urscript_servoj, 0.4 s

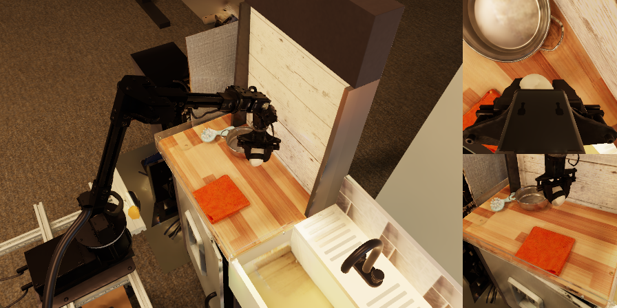R joints 3 27 1 -1 62 -48, 380 15 58, 1 0 -100, 77 -63 1, 31. Camera -3 -488 748, 35 57 -74, 85 -52 0
servoj([0.0536, 0.4780, 0.0148, -0.0147, 1.0799, -0.8463])
rq_move(114)

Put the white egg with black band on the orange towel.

servoj([0.0531, 0.4647, 0.0207, -0.0138, 1.0782, -0.8473])
rq_move(255)
